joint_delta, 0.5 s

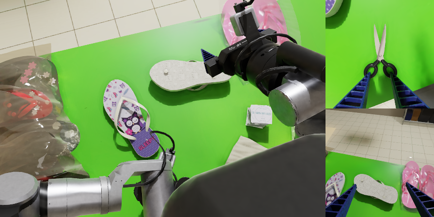R joints -10 -8 -6 -139 -14 87 -93, 434 -218 281, 80 12 -59, 16 -99 1, 103. L joints -58 28 -95 -107 45 75 23, 159 47 14, 0 0 -100, -60 -80 0, 41. Camera 143 38 926, 27 -10 -96, -34 -94 0

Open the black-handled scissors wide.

L604534614498464544148536
